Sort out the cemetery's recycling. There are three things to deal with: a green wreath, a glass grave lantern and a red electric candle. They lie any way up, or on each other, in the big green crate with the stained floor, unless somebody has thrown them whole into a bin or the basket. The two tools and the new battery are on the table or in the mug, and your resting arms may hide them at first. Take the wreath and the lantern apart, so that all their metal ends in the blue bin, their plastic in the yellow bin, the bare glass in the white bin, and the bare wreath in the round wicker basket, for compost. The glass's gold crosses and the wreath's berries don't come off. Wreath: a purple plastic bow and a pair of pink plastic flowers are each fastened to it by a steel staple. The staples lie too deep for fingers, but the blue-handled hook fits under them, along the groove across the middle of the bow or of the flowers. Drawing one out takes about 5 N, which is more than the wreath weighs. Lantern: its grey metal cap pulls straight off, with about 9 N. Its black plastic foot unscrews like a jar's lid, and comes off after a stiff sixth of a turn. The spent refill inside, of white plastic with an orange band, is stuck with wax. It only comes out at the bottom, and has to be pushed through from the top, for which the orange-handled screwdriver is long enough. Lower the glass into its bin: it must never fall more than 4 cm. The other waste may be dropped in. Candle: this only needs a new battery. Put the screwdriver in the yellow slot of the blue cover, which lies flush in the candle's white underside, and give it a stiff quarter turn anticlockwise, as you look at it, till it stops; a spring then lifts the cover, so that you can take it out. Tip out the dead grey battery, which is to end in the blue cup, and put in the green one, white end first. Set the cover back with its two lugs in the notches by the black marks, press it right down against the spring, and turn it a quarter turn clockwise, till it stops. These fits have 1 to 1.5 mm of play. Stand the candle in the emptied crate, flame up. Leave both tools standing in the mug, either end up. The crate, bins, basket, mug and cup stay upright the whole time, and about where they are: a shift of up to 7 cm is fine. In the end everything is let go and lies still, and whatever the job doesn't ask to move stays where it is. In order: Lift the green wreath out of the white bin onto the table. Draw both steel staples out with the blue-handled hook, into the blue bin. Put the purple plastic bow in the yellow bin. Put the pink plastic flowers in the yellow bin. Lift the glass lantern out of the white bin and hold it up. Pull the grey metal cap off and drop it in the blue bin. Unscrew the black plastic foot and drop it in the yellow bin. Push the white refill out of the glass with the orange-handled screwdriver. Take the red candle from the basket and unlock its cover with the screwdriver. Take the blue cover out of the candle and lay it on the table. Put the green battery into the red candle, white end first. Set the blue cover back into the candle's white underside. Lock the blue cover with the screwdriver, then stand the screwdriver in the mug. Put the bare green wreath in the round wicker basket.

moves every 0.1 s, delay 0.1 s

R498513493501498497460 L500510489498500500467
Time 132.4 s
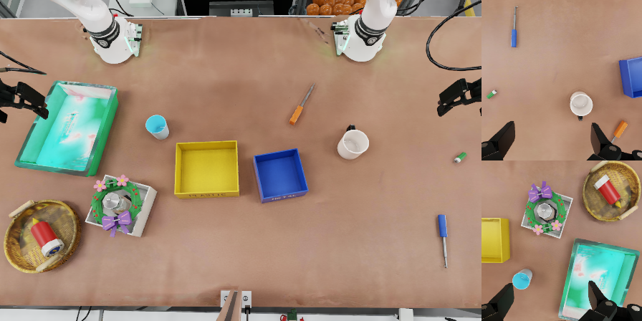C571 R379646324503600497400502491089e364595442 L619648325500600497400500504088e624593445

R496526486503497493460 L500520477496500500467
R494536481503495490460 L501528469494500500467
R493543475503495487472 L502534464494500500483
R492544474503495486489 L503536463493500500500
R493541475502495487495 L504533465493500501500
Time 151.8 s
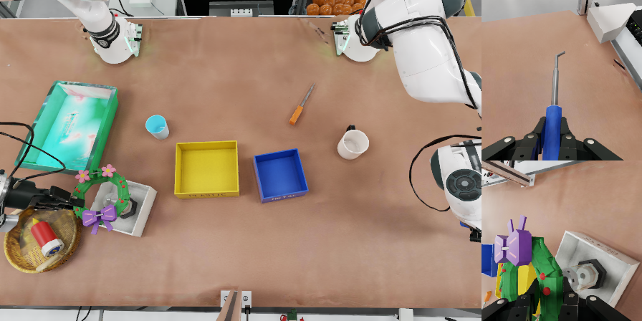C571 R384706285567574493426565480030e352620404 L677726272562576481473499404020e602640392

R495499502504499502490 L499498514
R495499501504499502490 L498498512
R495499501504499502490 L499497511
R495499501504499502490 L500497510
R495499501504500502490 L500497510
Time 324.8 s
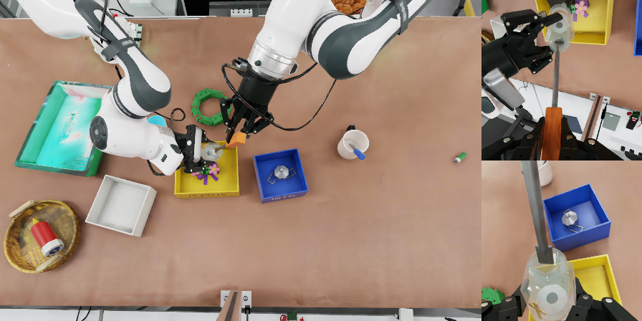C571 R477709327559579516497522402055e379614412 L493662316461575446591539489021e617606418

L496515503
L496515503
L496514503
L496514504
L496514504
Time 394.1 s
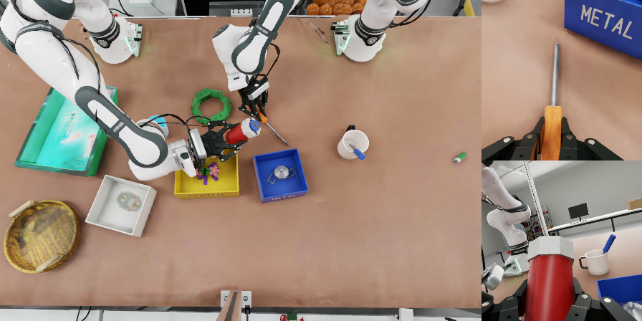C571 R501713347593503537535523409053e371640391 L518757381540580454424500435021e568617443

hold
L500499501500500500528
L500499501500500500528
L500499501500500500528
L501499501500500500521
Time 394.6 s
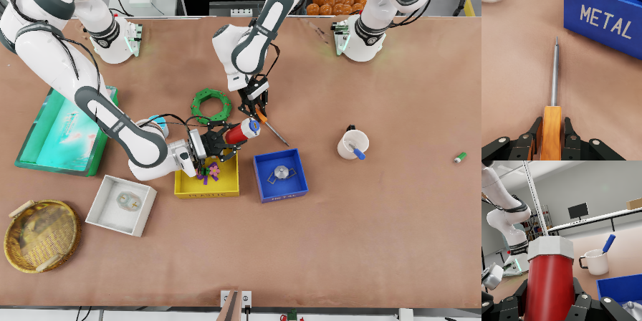C571 R501714347593503537535523409053e371640391 L518757380540580454424500435035e568617443

L501499501500500500508
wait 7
L497490506
L492480512
L489465516504500501500
L489451519508499501500
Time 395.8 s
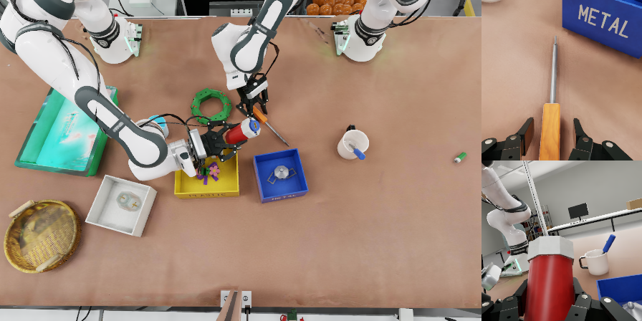C571 R501713347593503537535523409053e371640391 L516756381539580454424499435049e569616444

L496442518516499503508
L503438513523500505508
L508442507527501508508
L511447503528502510500
L511457502526503513500
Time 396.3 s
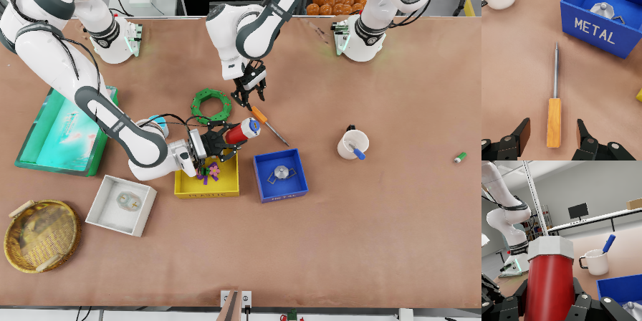C571 R501713347593503537535523409053e371640391 L512737384534589469424507435057e579608444

L508465503524505515500
L504472503522506517500
L499476501521507520500
L498477497518507522500
L498476493516507523500
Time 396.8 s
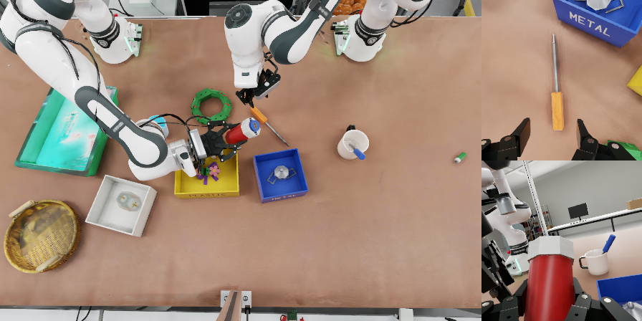C571 R501713347593503537535523409053e371640391 L513724380516599494420509441057e591601442

L499473489512506524500
L499470487509506524500
L499467484506506525500
L500465482503506526500
L501463479501505526500
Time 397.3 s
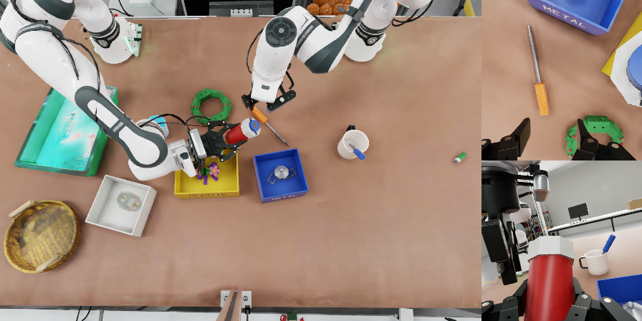C571 R501713347593503537535523409053e371640391 L512715372488599507416493447057e599598441

L503463476499505526500
L506462473497504526500
L509461470494503526500
L514461465491502525500
L519460463488501525500
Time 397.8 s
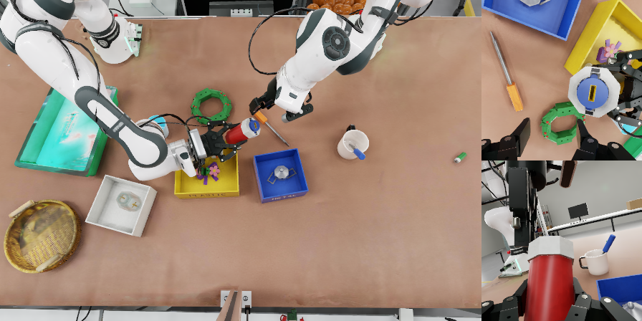C571 R501713347593503537535523409053e371640391 L512703359458590506420466451057e606596442

L518466467488501521500
L514474474489500517500
L509481482491500513500
L505487490494500510500
L500494496496500507500
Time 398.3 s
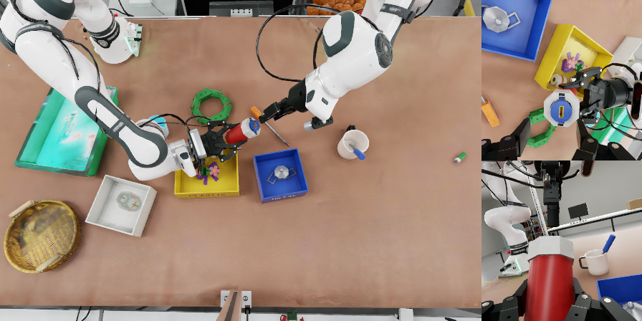C571 R501713347593503537535523409053e371640391 L517694347439579496429444457057e611595443

L498499499497500505500
L496502499498500504500
L494504499498500503500
L492505499498500503500
L491507498498500503500
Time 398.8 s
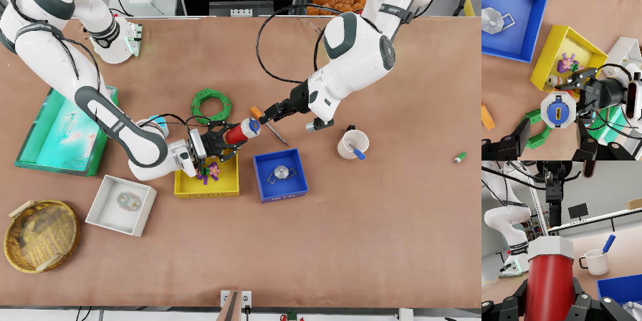C571 R501713347593503537535523409053e371640391 L516694346437578495431441457057e611595443

L490507498498500503500
L492506497498500503500
L493503497498500503500
L494501497498500503500
L495499497498500503500
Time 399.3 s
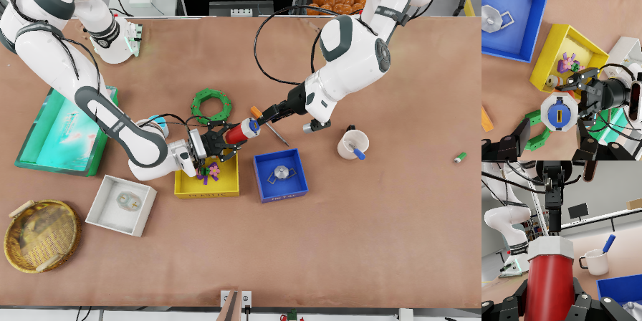C571 R501713347593503537535523409053e371640391 L515696346437577495431441457057e610595442

L495499497498500503500
L496500498
L497500498
L497500498
L498500498
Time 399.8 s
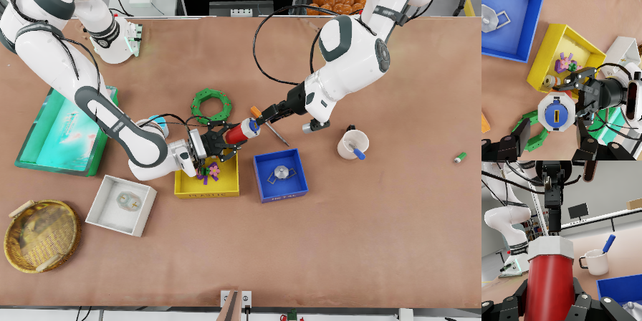C571 R501713347593503537535523409053e371640391 L514696346436576494432440458057e610595442

hold
hold
hold
hold
hold
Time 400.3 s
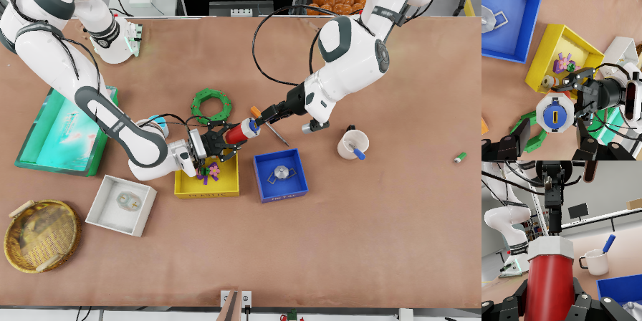C571 R501713347593503537535523409053e371640391 L514696346435576494433439458057e609595442

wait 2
R501498499500500501490
R502496499500499503490
R503493498500499504490
R503491498499499505490
R503490498499498506490
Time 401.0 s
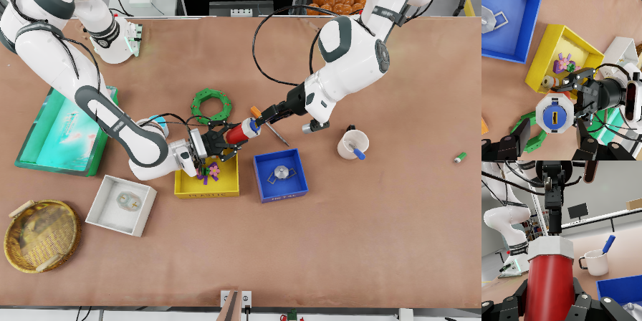C571 R502713347593504537535522409053e371639391 L514696346435576494433439458057e609595442

R503490498499498507490
R504491499500497507490
R505493500499497507490
R506495502499497506490
R506497502499497506490
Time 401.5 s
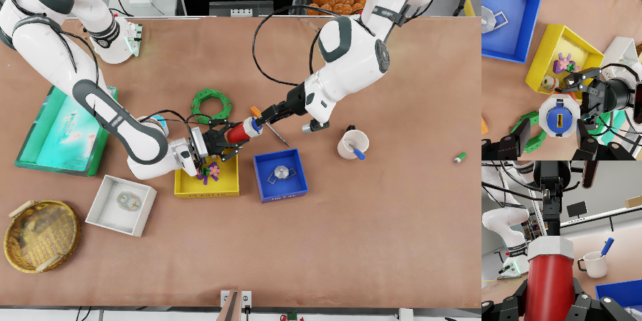C571 R503709345593506536534523409053e372637392 L514696346435576494433439458057e609595442

R506497502499497506490
R506497501499497505490
R506496501499497505490
R506496501499497505490
R506496502500498505490
